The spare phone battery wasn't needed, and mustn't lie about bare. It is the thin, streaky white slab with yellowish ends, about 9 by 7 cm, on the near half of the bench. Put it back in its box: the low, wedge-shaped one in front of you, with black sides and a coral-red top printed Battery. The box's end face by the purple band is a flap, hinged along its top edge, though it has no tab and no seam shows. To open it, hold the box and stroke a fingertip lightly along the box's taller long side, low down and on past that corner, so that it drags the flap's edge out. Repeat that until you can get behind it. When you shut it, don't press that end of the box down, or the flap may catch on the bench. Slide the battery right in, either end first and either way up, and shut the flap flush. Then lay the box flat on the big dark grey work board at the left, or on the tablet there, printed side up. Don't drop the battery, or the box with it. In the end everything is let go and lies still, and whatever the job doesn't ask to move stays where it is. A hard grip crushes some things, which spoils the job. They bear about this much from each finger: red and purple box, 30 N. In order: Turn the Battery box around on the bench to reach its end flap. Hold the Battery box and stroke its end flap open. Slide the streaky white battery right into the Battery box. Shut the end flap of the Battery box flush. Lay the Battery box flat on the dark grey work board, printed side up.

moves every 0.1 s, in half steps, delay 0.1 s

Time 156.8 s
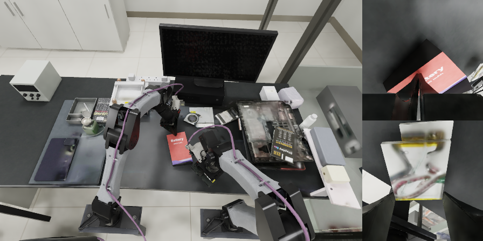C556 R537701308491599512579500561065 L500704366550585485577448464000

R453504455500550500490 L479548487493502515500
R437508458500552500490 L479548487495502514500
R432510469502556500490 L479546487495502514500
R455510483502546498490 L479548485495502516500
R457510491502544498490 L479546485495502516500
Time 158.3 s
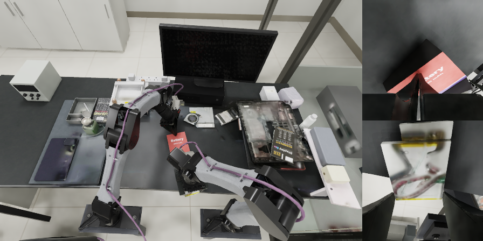C556 R515706297500599511598498518065 L500704366550585484577448464000

R482500527508502501490 L479548485495502516500
R484498523508502501490 L479546485495502516500
R487494519508502501490 L479548485495502516500
R487494519508502501490 L479548485495502516500
R489494519508502501490 L479546485495502516500
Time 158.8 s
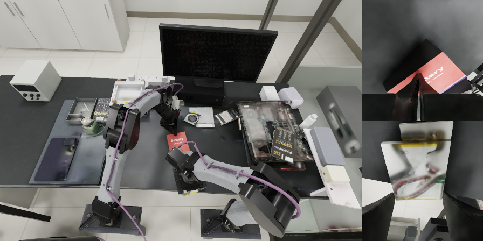C556 R513707298500599512598498518065 L500704366550585484577448464000

R489494519508502501490 L479546485495502516500
R489492517508502501490 L479548485495502516500
R489492517508502501490 L479548485495502516500
R489492517508502501490 L479548485495502516500
R489492517508502501490 L479546485495502516500
R489492517508502501490 L479546485495502516500
R491494515506502502490 L479548485495502516500
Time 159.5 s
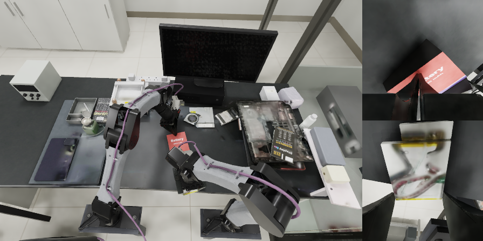C556 R513707299499599513598498517065 L500704366550585484577448464000

R495496510 L479548485495502516500
R498498504 L479548485493502517500
L479548485495502516500
L479546487495502516500
L479548485495502516500
L479546487495502516500
R495502512 L479546485495502516500
R494504522 L479548487495502516500
R494506532 L479546485495502516500
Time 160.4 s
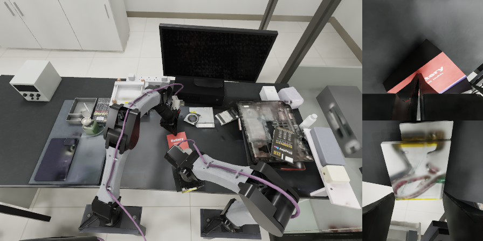C556 R511706302499599515599499516065 L500704366550585484577448464000

R494506534 L479546485495502516500
R494504534 L479548485495502516500
R496502530 L479548485495502516500
R496502526498494498490 L479546485495502516500
R499502516498494498490 L479548485495502516500
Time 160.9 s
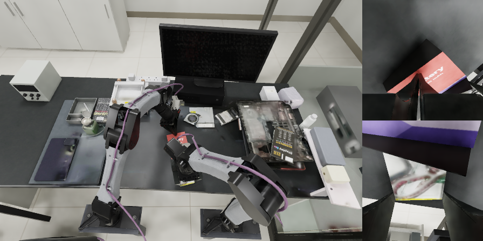C556 R510707309500599516599498514065 L500704366550585484577448464000

R499504512498494500490 L479546485495502516500
R501504512 L479546485495502516500
R497502516 L479546485495502516500
R497502516 L479548485495502516500
R495502516 L479546485495502516500
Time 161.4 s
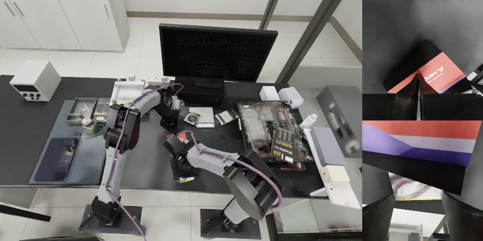C556 R509707312500599516599498515065 L500704366550585484577448464000

R499502508 L479548485495502516500
L479548485495502516500
L479546485495502516500
L479548485495502516500
L479546485495502516500
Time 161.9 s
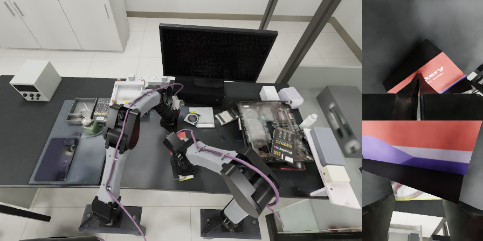C556 R509707313500599516599497516065 L500704366550585484577448464000

L479548485495502516500
L479546485495502516500
L479546485495502516500
L479548485495502516500
L479546485495502516500
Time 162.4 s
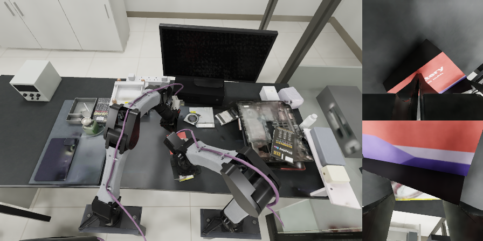C556 R509707313499599515599498517065 L500704366550585484577448464000

L479546485495502516500
R500500500500502500514 L479548485495502516500
R500502500500500500506 L479546485495502516500
L479546485495502516500
L479548485495502516500
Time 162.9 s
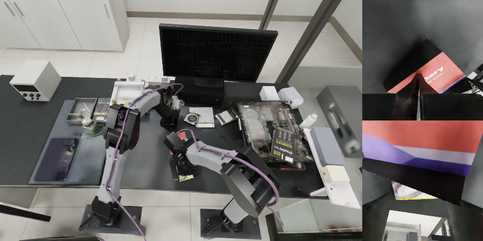C556 R509707313499599515599499517071 L500704366550585484577448464000

L479546485495502516500
L479546485495502516500
L479548485495502516500
R502492494498502498507 L479548485495502516500
R503484490498502498507 L479546485495502516500
R503474486500506502500 L479546485495502516500
R503466484502512506500 L479548485495502516500
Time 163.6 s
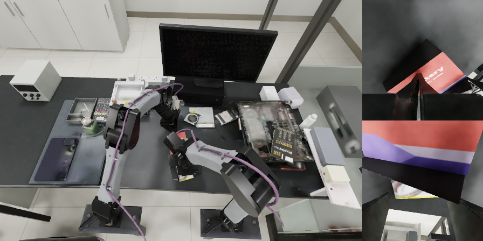C556 R510707313500599513599498517077 L500704366550585484577448464000

R501468486505526512488 L479546485495502516500
R501480486505538516488 L479546485495502516500
R507494479503548516483 L479548485495502516500
R514504475501554516490 L479548485495502516500
R512504477499556518485 L479546485495502516500
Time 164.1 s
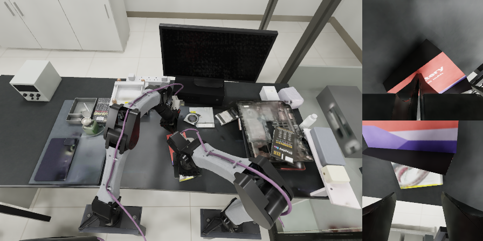C556 R509703311494598518600506498056 L500704366550585484577448464000

R511504479499558518490 L479548485493502517500
R511506479499558518485 L479546485495502516500
R513506479499558518490 L479546487495502516500
R513506481501558518485 L479548485495502516500
R513506481501558520490 L479548485495502516500
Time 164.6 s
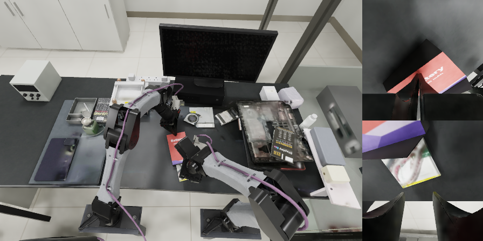C556 R509702309490597523594517469036 L500704366550585484577448464000

R513508483501560518485 L479546485495502516500
R515508483499560518490 L479546485495502516500
R515510487499560516485 L479548485495502516500
R515510487501560516490 L479548485495502516500
R515514489501560516491 L479548485495502516500
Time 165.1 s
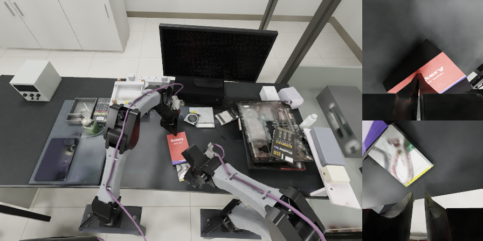C556 R509702308485594529572531438009 L500704366550585484577448464000

R515516489503558516500 L479546485495502516500
R515522491501556516493 L479546485495502516500
R514526495501552516500 L479546485495502516500
R514524497501540510500 L479548485495502516500
R514526495499534508500 L479546485495502516500
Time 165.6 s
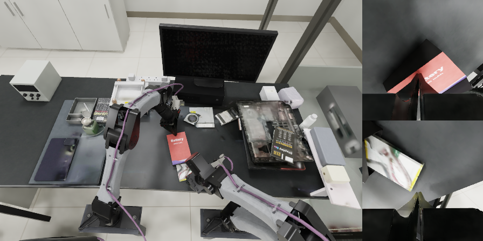C556 R509703308484592536548539421000 L500704366550585484577448464000

R514526495501532508500 L479548485495502516500
R514530493501530508500 L479548485495502516500
R514526493500526506500 L479546485495502516500
R514520493498518502500 L479546485495502516500
R514516493500512498500 L479546485495502516500
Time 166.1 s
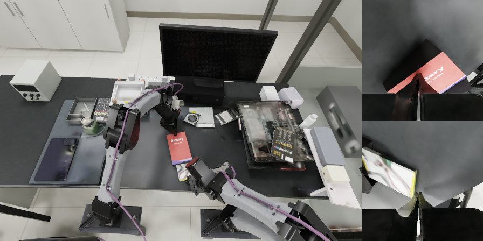C556 R509706309483591538530542414000 L500704366550585484577448464000

R514514493500506498500 L479548485495502516500
R514514493 L479546487495502516500
R513514491 L479546485495502516500
R513514491 L479546485495502516500
R513514491 L479546485495502516500
R513514491 L479546485495502516500
R513514491 L479548485495502516500
R513514491 L479548485495502516500
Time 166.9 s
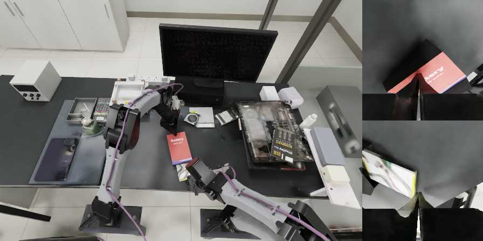C556 R509706309483591539529542414000 L500704366550585484577448464000

R512512493 L479546485495502516500
R508506497 L479546485495502516500
R504504498 L479546485495502516500
L479548485495502516500
L479548485495502516500
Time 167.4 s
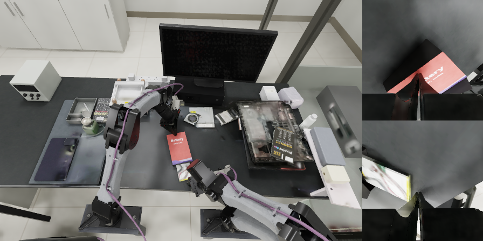C556 R510708308485591539528542414000 L500704366550585484577448464000

L479546485495502516500
L479546485495502516500
L479546485495502516500
L479546485495502516500
L479546485495502516500
L479546485495502516500
R498502506502502500500 L479548485495502516500
R497500512 L479546485495502516500
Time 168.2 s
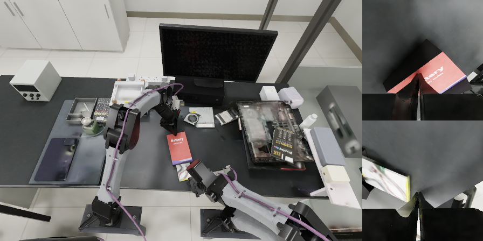C556 R510708308485591539528542414000 L500704366550585484577448464000

R497500516502504502500 L479548485495502516500
R499500514 L479548485495502516500
R499500516502506502500 L479546485495502516500
R499502518502506502500 L479548485495502516500
R501502520502508502500 L479546485495502516500
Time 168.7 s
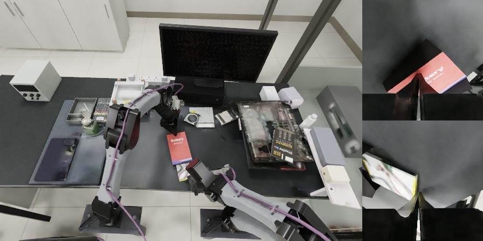C556 R508707311482589543526546415000 L500704366550585484577448464000

R505502516500508500500 L479546485495502516500
R505502518500508500500 L479548485495502516500
R504502522502508502500 L479548485495502516500
R504502524502508502500 L479546485495502516500
R505504518500506500500 L479546485495502516500
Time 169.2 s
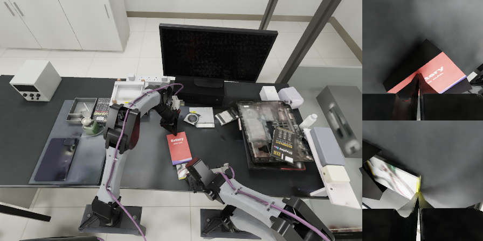C556 R508707314482588545523548415000 L500704366550585484577448464000

R505502518500506500500 L479548485495502516500
R503502520502506502500 L479546485495502516500
R504502522502506502500 L479546485495502516500
R503504518 L479546485495502516500
R505506516500506500500 L479548485495502516500
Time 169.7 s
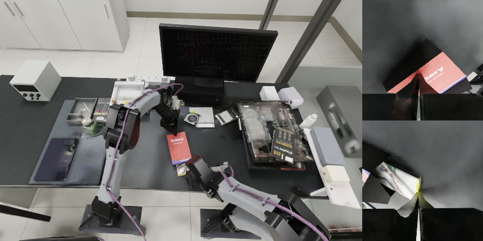C556 R507707317482586547519550416000 L500704366550585484577448464000

R503504518 L479546485495502516500
R503502520502506502500 L479546485495502516500
R505502518502506500500 L479546485495502516500
R505504518502506500500 L479546485495502516500
R507506518500506500500 L479546485495502516500
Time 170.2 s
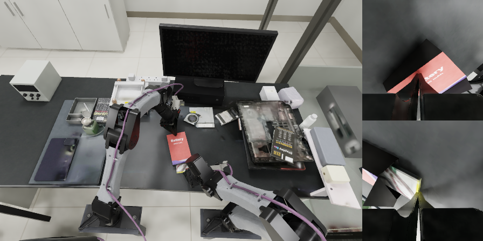C556 R506707320481585549517552417000 L500704366550585484577448464000

R508506522500508500500 L479548485495502516500
R509508515500506498500 L479548485495502516500
R507506516500506500500 L479546485495502516500
R505506520502506500500 L479546485495502516500
R508508522500506500500 L479546485495502516500
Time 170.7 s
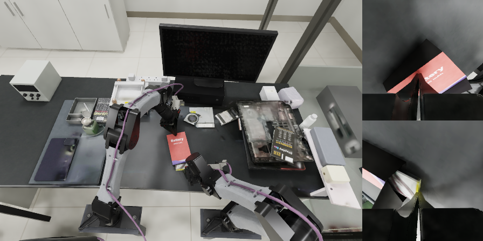C556 R505707323480583552514555418000 L500704366550585484577448464000

R509508517 L479546485495502516500
R509508515500506498500 L479548485495502516500
R507508518500506500500 L479546485495502516500
R506506522502506500500 L479546485495502516500
R509508517500506498500 L479548485495502516500
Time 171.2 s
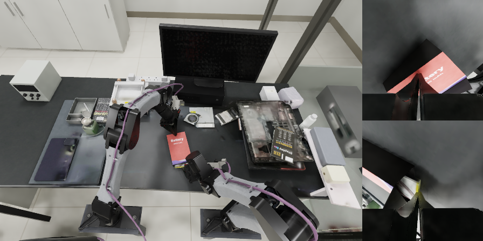C556 R504707326478581554511557419000 L500704366550585484577448464000

R511510511498506496500 L479548485495502516500
R513510509498506496500 L479546485495502516500
R513508511498506496500 L479546485493502517500
R513508509498504496500 L479546485495502516500
R513508509498504496500 L479546487495502514500
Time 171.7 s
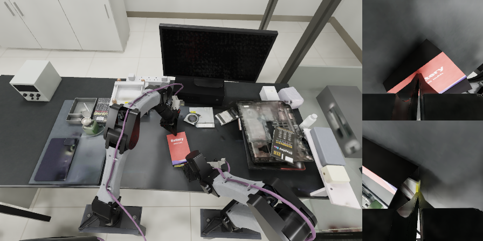C556 R504707327478581555510558419000 L500704366550585484577448464000

R513508509498504496500 L479548485495502516500
R513508509498504496500 L479548485495502516500
R515508507498504496500 L479548485493502517500
R517500491495502488500 L479546485495502516500
R522492474493500482500 L479546485495502516500
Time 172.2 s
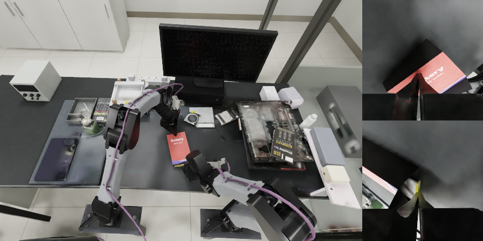C556 R504707326478581554510557419000 L500704366550585484577448464000

R520470473493498480500 L479546485495502516500
R507448483495496484500 L479546485495502516500
R492426503495496492500 L479548485495502516500
R481404521496498498500 L479548485495502516500
R478406536496500502500 L479546485495502516500
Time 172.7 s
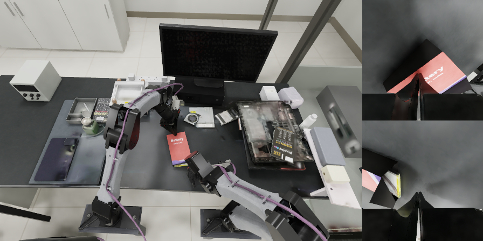C556 R510702319492590543520543412000 L500704366550585484577448464000

R479418542494502504500 L479546485493502517500
R485450551492504505500 L479548485493502517500
R490472563492504503500 L479546485495502516500
R498492558494502502500 L479546487495502514500
R499500550496500504500 L479546485495502516500
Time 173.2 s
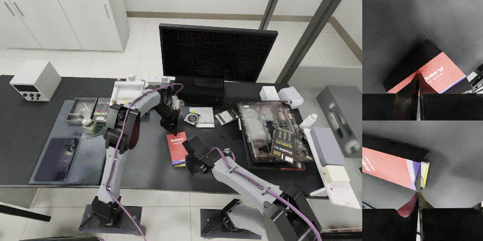C556 R508694328495592538516538409000 L500704366550585484577448464000

R504508532 L479546485495502516500
R509516517 L479548485495502516500
R510516495 L479548485495502516500
R512524475 L479546485495502516500
R510516469 L479546485493502517500
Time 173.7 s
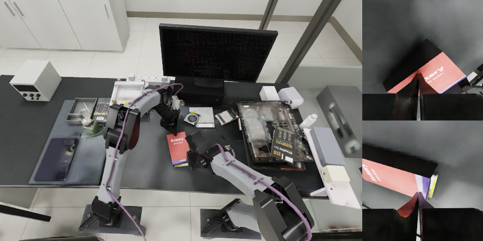C556 R510697330493592538515539409000 L500704366550585484577448464000

R508510469 L479548485495502516500
R506514474 L479546487495502516500
R504524472 L479546485495502516500
R502528478 L479546485495502514500
R501528486500500500500 L479546485495502516500
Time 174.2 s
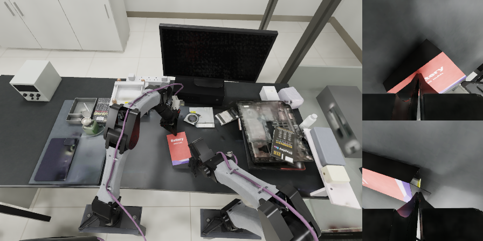C556 R512702325493592538515539409000 L500704366550585484577448464000

R498524498 L479546485495502516500
R498524506504502502500 L479548485495502516500
R501520512504502500500 L479546485495502516500
R501516514504500500500 L479546485495502516500
R501510516 L479546485495502516500
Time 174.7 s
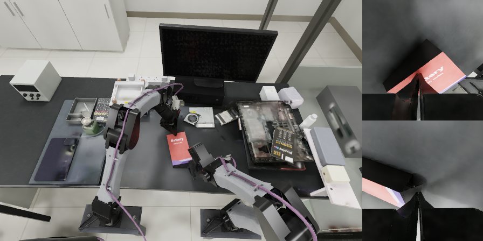C556 R511705326491590542514543411000 L500704366550585484577448464000

R501506518504500498500 L479546485495502516500
R501504516 L479546485495502516500
R501502520504500498500 L479546485495502516500
R502500522504500500500 L479546485495502516500
R502500522 L479546485495502516500
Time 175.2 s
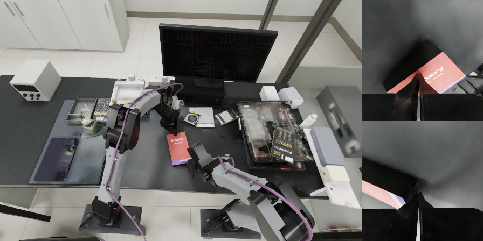C556 R510707328490589544514545412000 L500704366550585484577448464000

R503498518 L479546485495502516500
R503496518 L479546485495502516500
R503494518 L479546485495502516500
R503494518 L479546485495502516500
R503492518 L479546485495502516500
R503492518 L479546485495502516500
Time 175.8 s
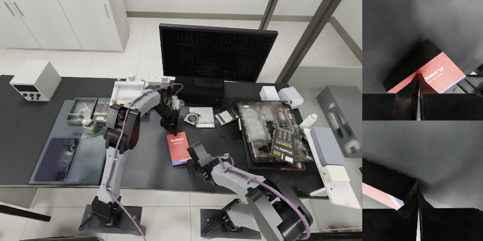C556 R510707328490590543516544412000 L500704366550585484577448464000

R503492518 L479546485495502516500
R503492518506502500500 L479546485495502516500
R503492518506502500500 L479546485495502516500
R503492518506504500500 L479548485495502516500
R503492518506504500500 L479546485495502516500
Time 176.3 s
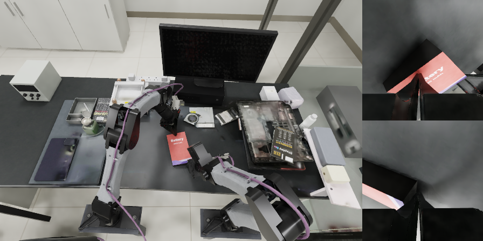C556 R510707328490590543516544412000 L500704366550585484577448464000

R503492516506504500500 L479546485495502516500
R503492518506504500500 L479546485495502516500
R503492518506504500500 L479548485495502516500
R503492516506504500500 L479546485495502516500
R503492518506504500500 L479546485495502516500
R503492516506504500500 L479546485495502516500
R503492518506504500500 L479546485495502516500
R503492518506504500500 L479546485495502516500
R503492516506504500500 L479546485495502516500
R503492518506504500500 L479546485495502516500
R503492518506504500500 L479546485495502516500
R503492516506504500500 L479546485495502516500
R503492516506504500500 L479546485495502516500
R503492518506504500500 L479546485495502516500
R508486503504488496500 L479546485495502516500
R513480489501472490500 L479546485495502516500
R517474483501458488500 L481536487495502516500
R511470479501446490500 L481526489495502516500
R503468490501440492500 L483512491495502514500
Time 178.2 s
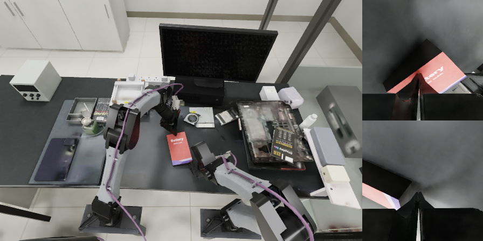C556 R514707324490591540530541414000 L500704366550585484577448464000

R500466500501436492500 L488498497497502514500
R499462512504434494500 L494486500499502512500
R503464516504434494500 L500472506503502508500
R509468515504432496500 L498470504506496504500
R513470517506432496500 L496476498506490504500
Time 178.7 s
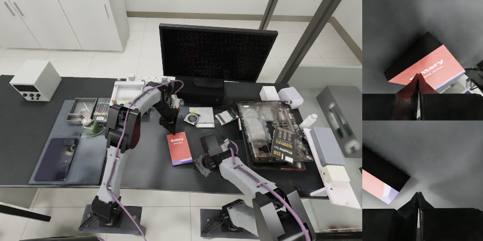C556 R519703324484593533560536428000 L498701366546587482580451466000

R513470521506430498500 L489482485506478504500
R512470523508430497500 L484476475510470503500
R506472524510430499500 L482464469512464501500
R502472524510430501500 L480462469512460501500
R498476524510432503500 L476470470510456501500
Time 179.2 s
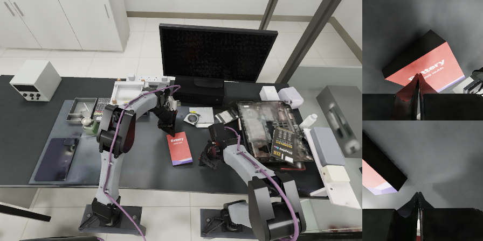C556 R524701326478594527581533452000 L497702363548587493583452473000

R494478526512432503500 L474480466506454502500
R490480529512432505500 L473484464504454502500
R488480531514434505500 L474486466506454502500
R488480535515436507500 L474484468508454501500
R488480535515436509500 L472486468508452501500
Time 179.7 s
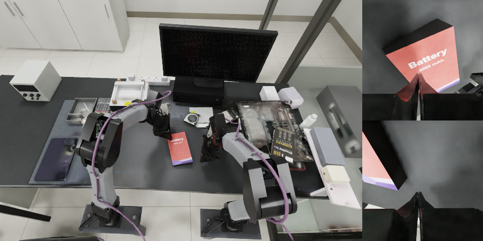C556 R525699330469593518594533491000 L494700358549586513587451492000

R489480537517438509514 L472488470508452501500
R487482539517438511508 L472490470506452502500
R485482537517438513515 L472492470506452502500
R485484537517438513508 L472494470508452501500
R484484535519438515518 L472494470510452501500
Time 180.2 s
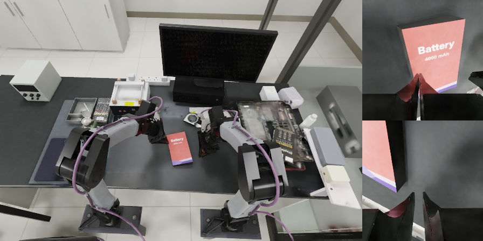C556 R525699336462592511590534527017 L489699354545584531586450512000

R484484535521438517512 L472496470510452501500
R482486533521440517519 L476500472508456501500
R480486531521440519513 L478504473506460502500
R476488532521440519519 L482510475506466502500
R474488530521440521512 L486514477506472502500
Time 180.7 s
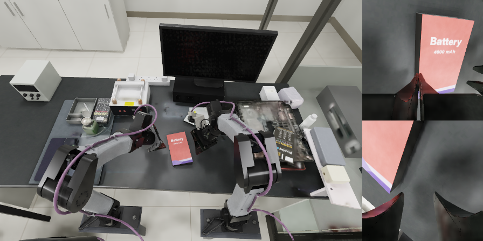C556 R525699341455589505573534559045 L486700349537582544580448529000

R472490528523442520519 L493518480504478502500
R470490528524442522513 L497522482504484504500
R470490524524442524519 L499522484504488504500
R467492522526442524512 L499524484502490504500
R467492518526442526517 L495520486500492504500
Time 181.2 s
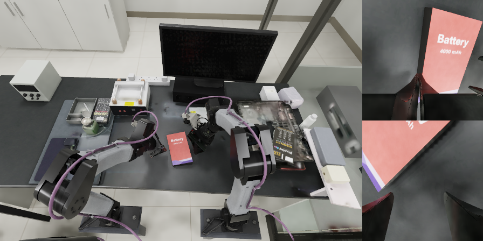C556 R524701346448585499547530583075 L487703347534580549578447533000

R467492514526444528511 L491516487500494504500
R467494512526444528507 L489514489500494504500
R469496510528444530500 L491514489500494504500
R469496510528446530500 L491512489500494504500
R469498510528446532500 L491512489500496504500
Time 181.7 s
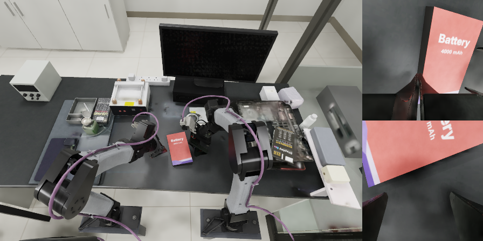C556 R522703347441580492514520597086 L487703347534580549578447533000

R470500508528448532500 L491512489
R471500510530450532500 L491512489
R473494510524464528500 L491512489
R476492506514476523500 L491512489
R482490503505488518500 L491512489
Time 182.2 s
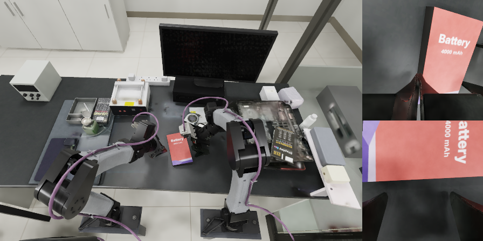C556 R520705349435575486486506599086 L487703347534580549578447533000

R484492501501494514500 L491512489
R486490503499498512500 L493508490
R486490503499500512500 L496500498
R486490503497500512500 L498496500
R486490501497500512500 L500494502
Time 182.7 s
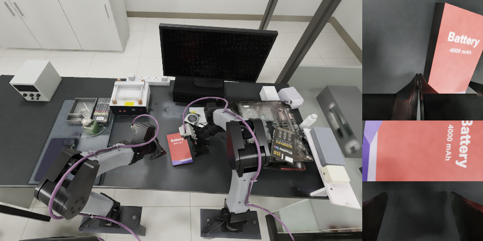C556 R519706349435575486483504598086 L486706346532581548579449535000

R486490503497500512500 L500494502
R488490503497500512500 L500494502
R488490503497500512500 L502494502
R488490503497500512500 L502494502
R486490503497500512500 L500494500
R488490505499500512500 L500494500
R488490505499502510500 L500494500
R488490505497502510500 L500494500
R488490503497502510500 L500494500
R488490505497502510500 L500494502
